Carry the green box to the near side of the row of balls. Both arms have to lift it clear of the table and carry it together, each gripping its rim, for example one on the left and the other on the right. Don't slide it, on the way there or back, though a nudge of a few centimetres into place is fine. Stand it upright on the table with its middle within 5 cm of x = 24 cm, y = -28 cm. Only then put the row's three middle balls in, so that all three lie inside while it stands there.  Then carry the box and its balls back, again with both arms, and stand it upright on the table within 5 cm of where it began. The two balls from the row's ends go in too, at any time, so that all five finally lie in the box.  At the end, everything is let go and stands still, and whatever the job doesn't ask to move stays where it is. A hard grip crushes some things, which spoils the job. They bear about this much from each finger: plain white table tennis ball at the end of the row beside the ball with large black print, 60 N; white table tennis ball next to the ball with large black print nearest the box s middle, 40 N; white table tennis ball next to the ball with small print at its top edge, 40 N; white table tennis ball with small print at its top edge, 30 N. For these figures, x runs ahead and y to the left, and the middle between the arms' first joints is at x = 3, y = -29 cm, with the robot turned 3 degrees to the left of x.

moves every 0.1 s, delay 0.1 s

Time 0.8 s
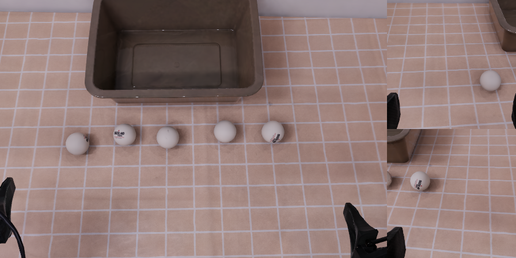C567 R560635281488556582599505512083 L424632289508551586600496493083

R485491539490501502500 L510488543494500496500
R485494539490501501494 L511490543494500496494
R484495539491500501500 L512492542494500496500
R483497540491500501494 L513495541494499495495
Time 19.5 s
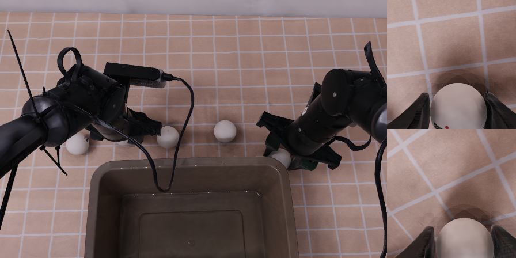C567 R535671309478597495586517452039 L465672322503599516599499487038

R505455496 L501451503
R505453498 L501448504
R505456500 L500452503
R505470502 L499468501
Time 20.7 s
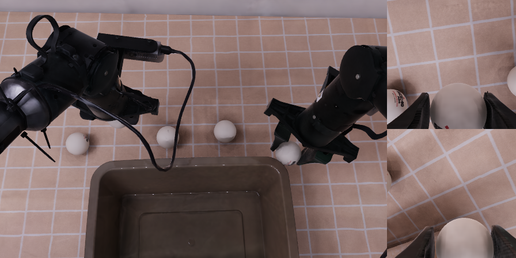C567 R535655306477597493586517452039 L465654323502599516599500487038

hold
hold
hold
L501490496500498499500
L502481493499495499500
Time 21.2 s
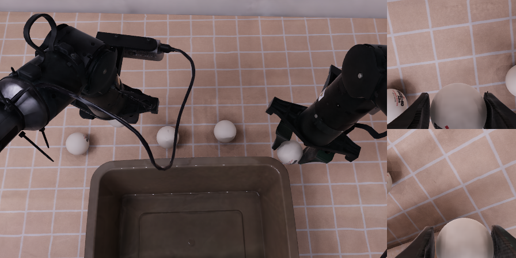C567 R536654306477597494586517452039 L465654323503599516599499487038

L508477482499491498500
L513479472499488497500
L517487464498486497500
L518495461497485497500
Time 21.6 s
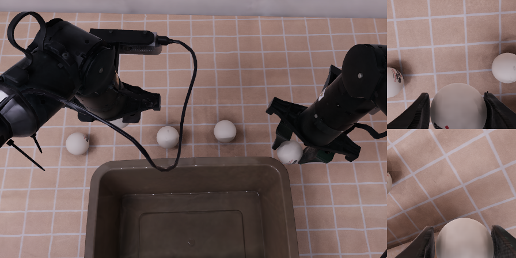C567 R536654306477597494586517452039 L468645318504599517600496497038

L517501459496484497500
L517504459496483497500
L518505459497483497500
L518507460497483497500
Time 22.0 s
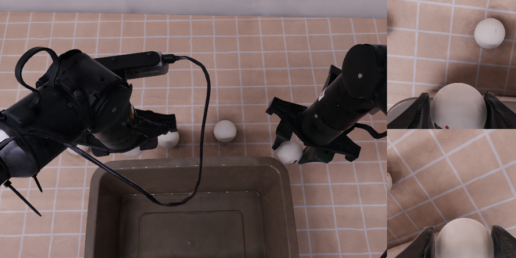C567 R536654306477597494586517452039 L474644305505599514599493514038

L518511462498483497500
L518515465499483497500
L517524470499484497500
L515530475499484497500
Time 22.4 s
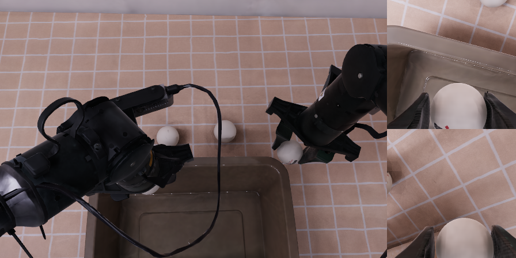C567 R536654306477597494586517452039 L480646291506599512594490533038

L512537483500486498500
L510542489500487498500
L506544496500491499500
L503544499500494500500
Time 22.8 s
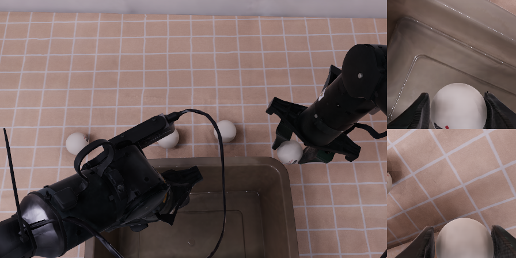C567 R536654306477597494586517452039 L484656285508599513587487547038

L501537501
L500531501
R500490499501500499500 L499521500500501502516
R500480497502501498500 L498514499500501502516
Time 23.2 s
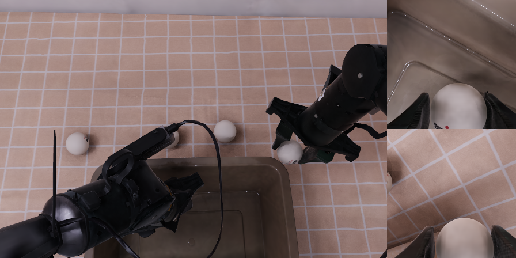C567 R536654306477597494586517452039 L485665286508599513585486551041

R494476486503502497500 L498510499500501502510
R486477477504502497500 L497509498
R479485469505502496500 L497500497
R477493464504503496500 L496490496
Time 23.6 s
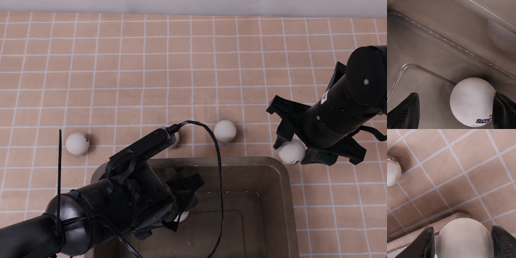C567 R535647304480598499585517450039 L485666286508599514585486551054

R478499466504503496500 L493476496499504503508
R478500470505503496500 L492463497499506503508
R483501478505503497500 L493465499500507502500
R482501477505503497500 L488466503500509502500
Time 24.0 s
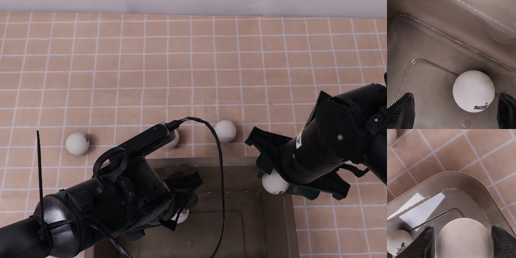C567 R527645291485599503585514449039 L483659285507599513587488547061

R480502474505503496500 L482466507499510503500
R484502479504502497500 L484474506499508502500
R483503477504503497500 L480479509499509502500
R481504474505502497500 L477483513499510502500
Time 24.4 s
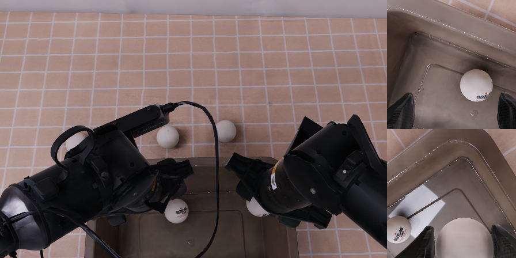C567 R522645284489599508583513446039 L479650287505599512591490539061

R478509470506503496500 L472485518500512502500
R477513469506504496500 L469488520500513503500
R479521474506504496500 L468493521500514503500
R481528478506503496500 L468495522500514503500
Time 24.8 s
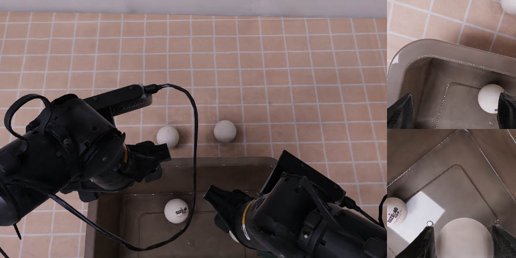C567 R514647274494599514582513444039 L470646294505599511596492528061

R485537485505503496500 L469497523500514502500
R489543490505503496500 L469498523499514502500
R493542496503502497500 L469500523499514503500
R495540500502500498500 L469503522498514503500
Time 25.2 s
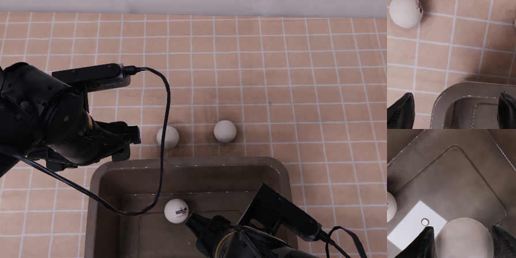C567 R510658269499598520580513441039 L460644302504599511599494513061

R497533501 L469506522498513503500
R498526501 L472508521498512503500
R499518500 L481508515499509502500
R500511499500499499516 L486510512499507501500
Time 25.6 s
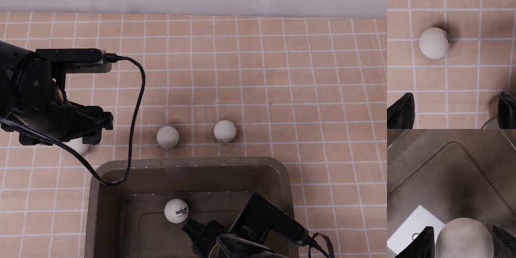C567 R509667270500598522580513442039 L450645310502600509600498499061

R501508498499499498516 L488512510499506501500
R501506498499499498509 L489513511499505501500
R501506498 L491512511500505500500
R501505498 L495509508
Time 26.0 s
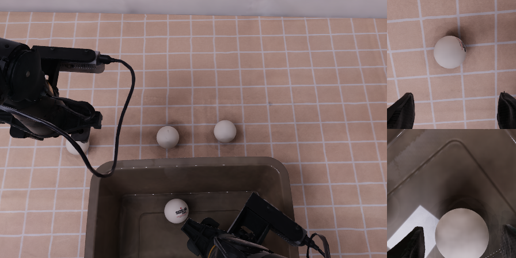C567 R509668270499598522580514442053 L446649312501600507600499493061

R501505498 L498509506
R500504498 L500510504500502500500
R500503498 L500512503
R500502499 L500514502
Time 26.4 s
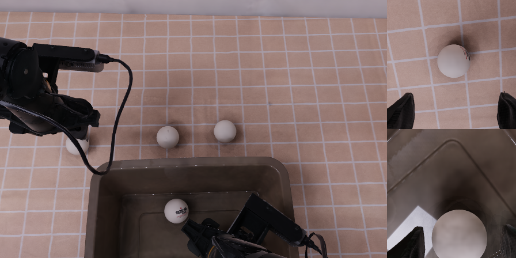C567 R509669270501598521580512442053 L445650314502600508599499490061

L499514501499502500500
L499512501
L499509500
L500507500
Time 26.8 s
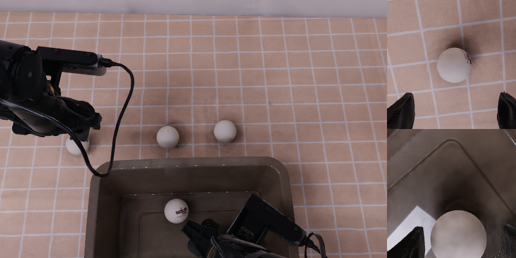C567 R509669270501598521580512442053 L445653315502600508599499488061

L500506499
L500506499
L499505499
L500505500
L500504500
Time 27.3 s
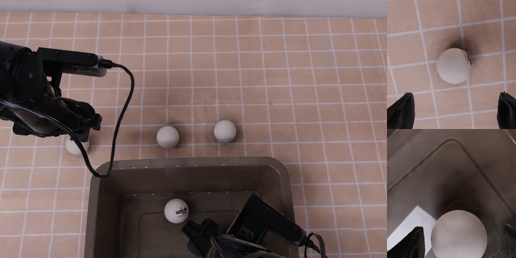C567 R509669270501598521580512442053 L445654315502600508599499488061

L500503500
hold
hold
hold
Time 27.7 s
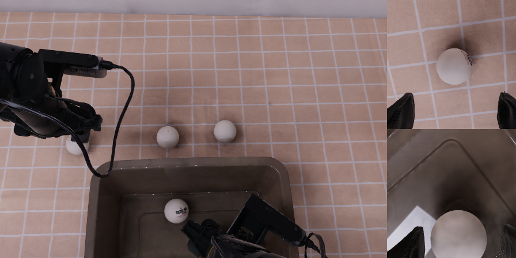C567 R509669270501598521580512442053 L445654315502600507599499488061

hold
R500489498 L499508503
R500479497 L499516506
R500466498501498500508 L499523506
R499455500501497499508 L500526506
R499457501501496499505 L500522504
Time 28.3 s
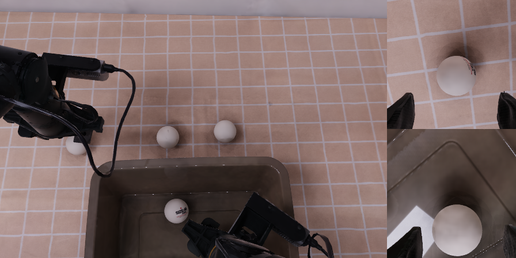C567 R510664270501598522581512443059 L444660316502600507599499488061

R500459509500495499500 L500522504
R500460517500494499500 L500523504
R500469515500495499500 L501518503
R501474522501495499500 L501516502
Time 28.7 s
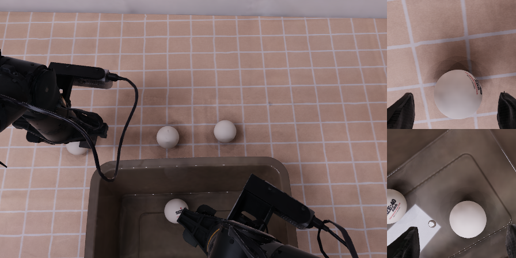C567 R509652273502597522585510449061 L444668317502600507599499488061

R502478529501494498500 L501514502
R502482538501493498500 L501510501501500500495
R502488541501492497500 L501505500501500500495
R502493541500492497500 L501501500500500500492
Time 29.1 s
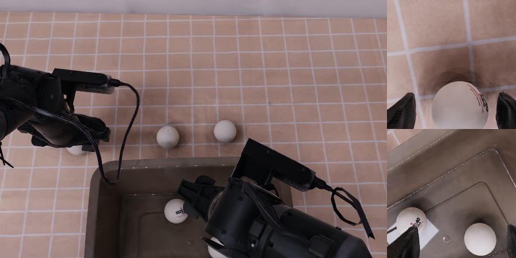C567 R509646281502597524588510454061 L444672317502600507599499488060

R502495541500492497500 L501500500500501500492
R502495542500492497500 L501499500500501500492
R501495542501492497500 L501499500500500500492
R501495542501492498500 L501499500500500500492
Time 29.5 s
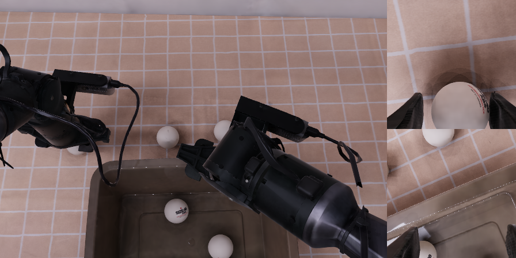C567 R510646296503597525593506464061 L444672317502600507599499488047

R501496542501492498500 L501499501500500500492
R502499542501493498500 L501499500500500500492
R502501542501493498500 L501499500500500500492
R502507539501493498500 L501490500500500500492
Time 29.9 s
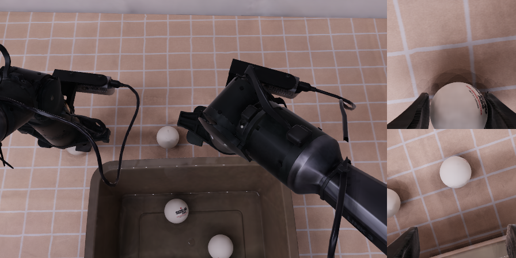C567 R511646309504596526596504472061 L444672317502600507599499488039

R502512536500494498500 L500480499500500500495
R501514525500495499500 L500470498500500500506
R500512516501497500500 L500465498
R499508510 L500467499
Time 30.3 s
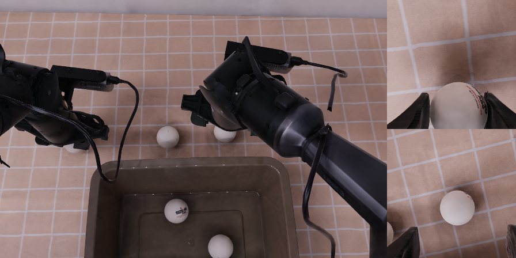C567 R512652319506596526598499479061 L444669317502600507599499488038

R498505508502499501500 L500472499
R500503506 L499481499
R501501504 L499484500
R502498504 L499485500
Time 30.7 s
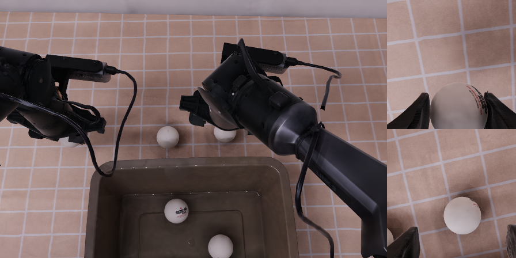C567 R512655321505596526598500480061 L445661316502600506599499487038

R502497504 L499484500
R501497504 L499484500
R502497504 L499484500
R501497503 L499484501
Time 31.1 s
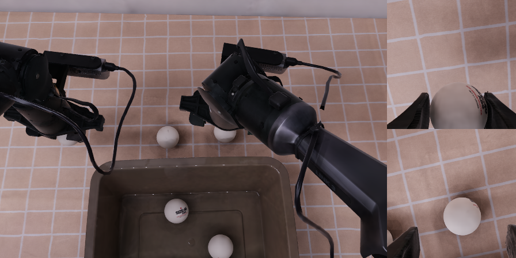C567 R512655321506596526598500481061 L445658316502600506599499487038

R501497502 L498485501
R500498502 L498489501
R500498501 L498492501
R500498501 L498493501
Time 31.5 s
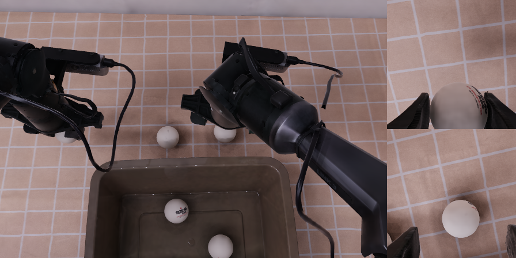C567 R512655322506596527598500480061 L445655316502600506599499487038

L498493501
L498493501
L498495501
L498497501
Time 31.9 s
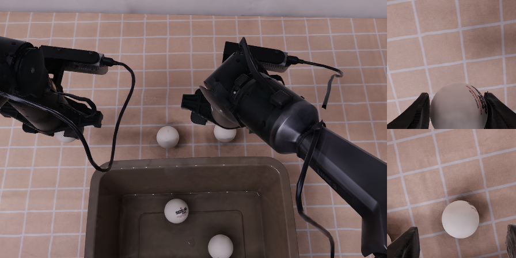C567 R512655322506596527598500480061 L445654316502600507599499487038

L499499501
hold
hold
hold
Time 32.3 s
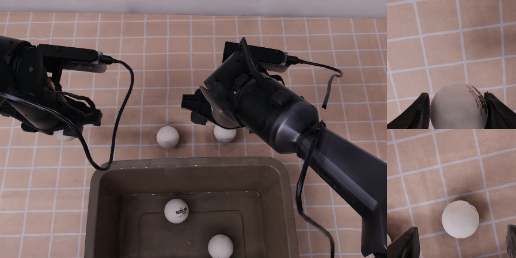C567 R512655322506596527598500481061 L445654316503600507599498488038

hold
R501499499496503505500 L501490497
R502499499492505509500 L503480494499498500500
R502499498488507513500 L512477485499496499500
R502499496487508514500 L520479477498495498500
R502501494485509514500 L527487470497495498500
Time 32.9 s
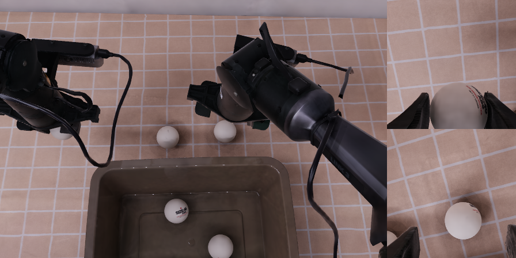C567 R513654323497598521596509475061 L446648314503600507600498491039

R502502493485509513500 L530493466496495498500
R499514494489506509500 L530499464495495498500
R495528495492502505500 L530502463495494497500
R493540496495500502500 L531504463495493497500
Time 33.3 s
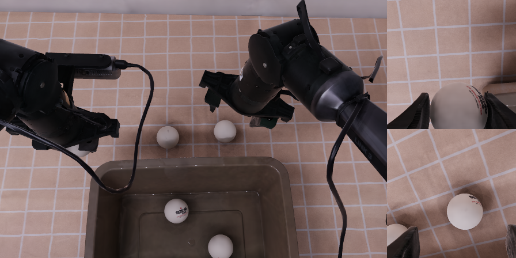C567 R514654323485598511592518465061 L455644305504600506600496497039

R493547497496500500500 L532504463495493496500
R494543497497500500500 L532504463495493496500
R493537496 L532504463495493496500
R494525495498500500495 L531504463495493496500
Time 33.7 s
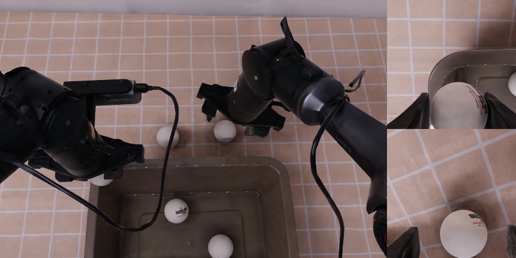C567 R513665323485598510592517465061 L463644295506600503600494503039

R495516494498500500495 L531504463495492497500
R496510493497500500492 L531505463495492497500
R496508492497500500492 L532507464495493497500
R496508492497500500492 L531512465496493496500
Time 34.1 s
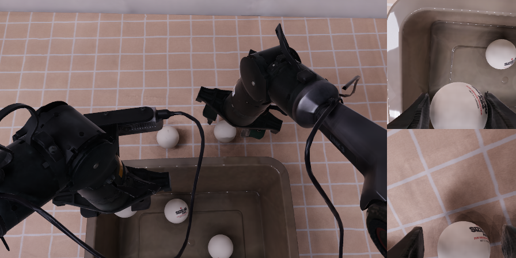C567 R513669324485598510592518465053 L473644282508600499599492512039

R497508492497500500492 L531516467496493496500
R497507493497500500492 L528523471496493496500
R498505496498500500492 L526529474496493496500
R499502498499500500492 L521538479496494497500
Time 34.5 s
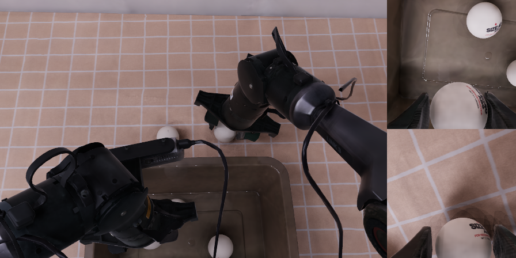C567 R513670323485598508592517465043 L481647273511599497598489519039

R500501499500500500492 L518544483496494498500
R501491499500500500492 L513545489497496499500
R503482498500500500495 L509544492498497499500
R505469497499500500495 L506537495
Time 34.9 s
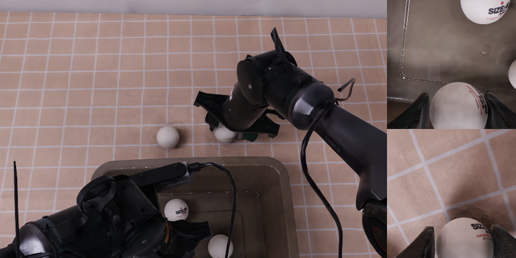C567 R512671323485599508592517465038 L486658268514599496596487525039

R506456497500500500506 L504531496
R504462500 L503521496
R504463502 L501513495498501501516
R505465502 L500509495498501501516
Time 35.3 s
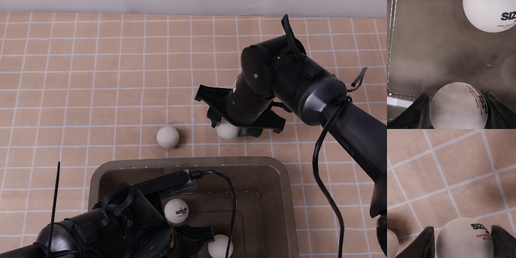C567 R513662321485599506592516466038 L488667267515599496595487527039

R505473502 L499508495498501501510
R505480502 L499507495
R505488503 L498497495
R504491504 L497485496
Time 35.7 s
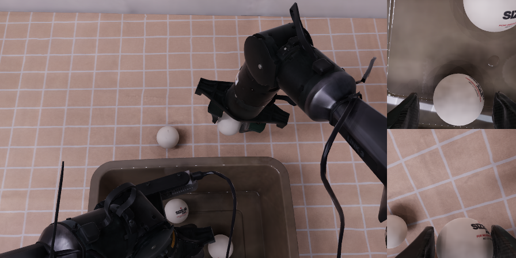C567 R513656320484599506593517466038 L488668267515599495595487527054

R504491505 L495471500498498499508
R504491505 L495459504497495497508
R504492504 L496460507498494497500
R503494503 L494462513496492496500
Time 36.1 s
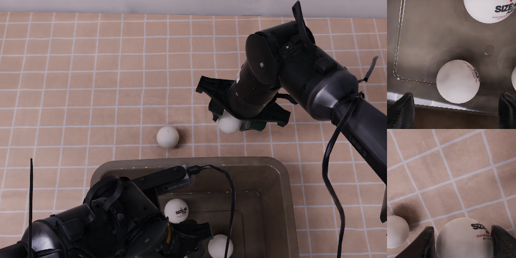C567 R513655320484599506592517466038 L487661267515599493595487528061

R502497502 L493463518495491495500
L494472516496493496500
L494477520496493496500
L493479526496492495500
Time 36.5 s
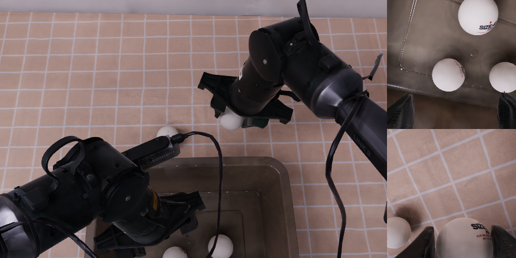C567 R514654321484598508592517465038 L486650273520597490591485539062

L492482534495490494500
L492488537494490494500
L492494538493490494500
L492497538493490494500
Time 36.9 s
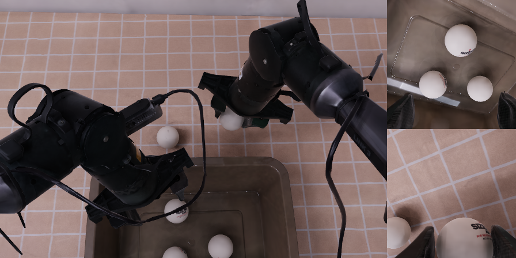C567 R514654321484598508592517465038 L484645284528595489585481550062

L492498538493489494500
L493498539493489494500
L494498539494490494500
L494498539495490493500
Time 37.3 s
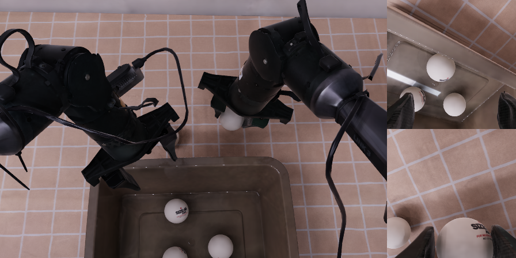C567 R514654321484598508592517465038 L482645297535593486576481562062

L495499539497490493500
L496500539498490494500
L498502540499491494500
L498503537499491495500
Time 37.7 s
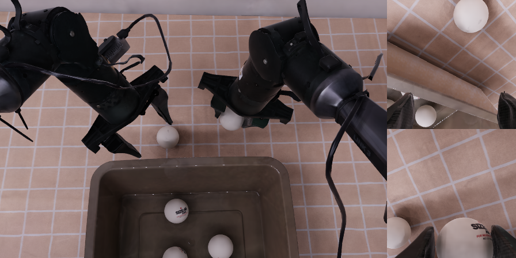C567 R514654321484598508592517465038 L481645311543590488567478570062

L499503526499494496500
L500507518497495497500
L501510513496495497500
L501512511495495497500
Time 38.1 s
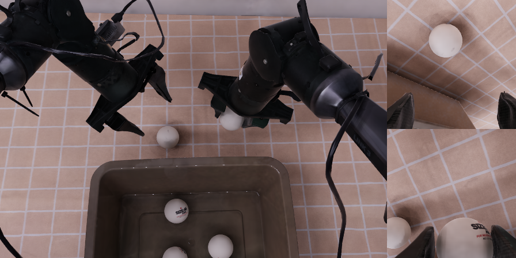C567 R514654321484598508592517465038 L481648319547588490562476575062

L501510509495496497500
L501507504496497498500
L502505499496499498500
L502505495496499498500
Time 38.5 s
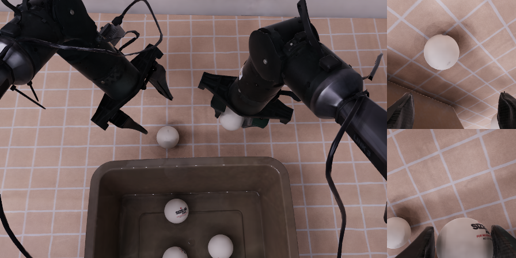C567 R514654321484598508592517465038 L481652322548587488559478578062

L502505494496500498500
L502507493495500499500
L501507493496500499500
L500505493496500499500
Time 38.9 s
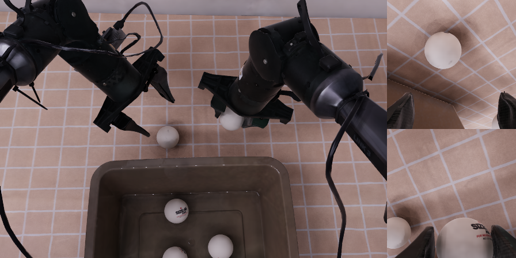C567 R514654321484598508592517465038 L482653321550586486558480579062

L500503495
L500502497
L500501497
L500501497
